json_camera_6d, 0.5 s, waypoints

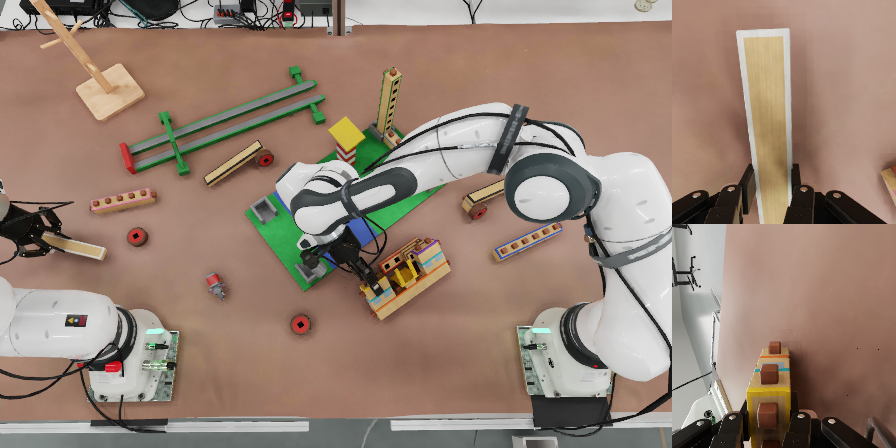R 95 157 985, 56 75 35, -33 -18 93, 32. L -717 51 1049, 25 40 88, 24 -91 35, 31. Camera 1036, -1 -35 -94
{"right": {"position": [0.095, 0.157, 0.985], "rotation": [-0.759, 0.635, -0.145, -0.329, -0.182, 0.927], "gripper": 0.032}, "left": {"position": [-0.717, 0.051, 1.049], "rotation": [-0.939, -0.121, 0.323, 0.237, -0.907, 0.348], "gripper": 0.031}}

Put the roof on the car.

{"right": {"position": [0.095, 0.157, 0.985], "rotation": [-0.759, 0.635, -0.145, -0.329, -0.181, 0.927], "gripper": 0.000}, "left": {"position": [-0.710, 0.052, 1.046], "rotation": [-0.937, -0.110, 0.331, 0.228, -0.911, 0.343], "gripper": 0.000}}
